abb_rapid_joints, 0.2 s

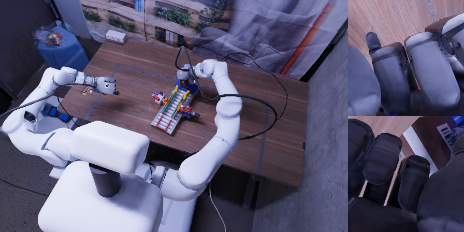R joints 29 -23 -95 -52 -76 43 -20, 692 -2 159, 59 -8 -81, -15 -99 -1, 39, tips -53 -140 240, -49 -191 241, -19 -136 143, 4 -133 146, 21 -137 140. L joints 60 69 -8 -99 102 -57 34, 479 383 127, 61 29 -73, 45 -89 2, 51, tips -86 135 218, -86 197 218, -35 142 113, -14 142 110, 7 145 107. Camera -170 -242 1221, 48 18 -86, 34 -94 0
T_ROB_R: MoveAbsJ [29.1,-22.7,-95.1,-52.0,-75.5,42.6,-19.9], vmax, fine, tool0;
T_ROB_R: g_MoveTo 38.8;
T_ROB_R: Set_thumb [-52.6,-139.9,240.3];
T_ROB_R: Set_index [-49.5,-190.8,241.1];
T_ROB_R: Set_middle [-18.9,-135.5,143.4];
T_ROB_R: Set_ring [4.3,-132.6,146.3];
T_ROB_R: Set_little [21.1,-136.9,139.7];
T_ROB_L: MoveAbsJ [60.4,68.9,-7.8,-99.4,102.0,-57.0,34.5], vmax, fine, tool0;
T_ROB_L: g_MoveTo 50.6;
T_ROB_L: Set_thumb [-86.4,135.4,217.5];
T_ROB_L: Set_index [-85.7,197.4,217.7];
T_ROB_L: Set_middle [-35.1,141.8,113.4];
T_ROB_L: Set_ring [-13.9,141.7,109.6];
T_ROB_L: Set_little [7.1,145.1,107.1];

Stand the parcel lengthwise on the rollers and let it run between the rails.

T_ROB_R: MoveAbsJ [28.1,-21.8,-95.5,-50.7,-76.2,41.4,-20.2], vmax, fine, tool0;
T_ROB_R: g_MoveTo 0.0;
T_ROB_R: Set_middle [-18.9,-135.4,143.7];
T_ROB_L: g_MoveTo 53.4;
T_ROB_L: Set_thumb [-86.3,135.9,217.5];
T_ROB_L: Set_index [-85.4,196.7,217.7];
T_ROB_L: Set_middle [-35.1,141.7,113.6];
